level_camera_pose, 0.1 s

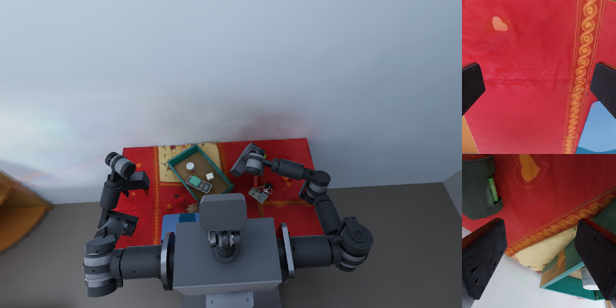R 13 1185 672, -27 91 32, -54 13 -83, 54. L -462 1177 515, 0 100 -2, 100 0 9, 86. Camera 1268, -1 85 53, 100 2 0
R503796418473591532446513417054 L384794379500600498600500509086

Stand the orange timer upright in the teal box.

R519796418487596526448515416052
